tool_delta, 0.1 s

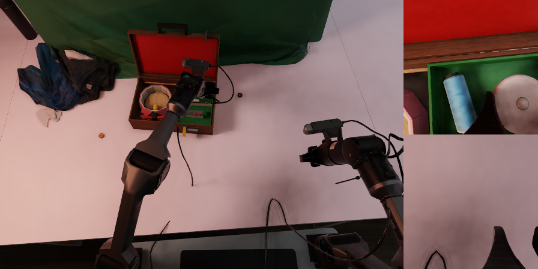R 316 738 269, -4 95 30, 99 0 15, 32. L -23 806 550, 10 86 50, 98 0 -19, 50. Camera 903, -2 91 42, 100 2 0

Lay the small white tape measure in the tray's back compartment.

R500500500500500500500 L498502511500501501493
